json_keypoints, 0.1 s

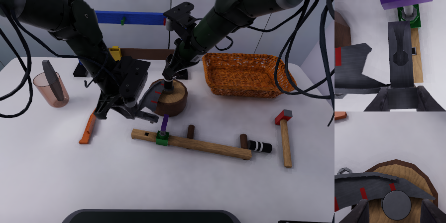R 391 -41 142, 30 45 -84, 85 -53 1, 44. L 283 62 94, -6 -34 -94, -97 25 -3, 24. Camera -19 -18 439, 65 -3 -76, 0 -100 3
{"right": {"points": [355.6, -94.9, 243.0, 364.2, -23.8, 141.6, 418.1, -57.7, 142.4]}, "left": {"points": [289.9, 102.1, 207.0, 261.6, 67.1, 93.6, 304.0, 56.3, 94.8]}}

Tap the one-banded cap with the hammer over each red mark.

{"right": {"points": [336.2, -121.4, 253.9, 345.3, -50.9, 151.1, 401.7, -92.5, 151.5]}, "left": {"points": [289.9, 102.1, 207.0, 273.1, 64.2, 93.9, 292.5, 59.2, 94.5]}}
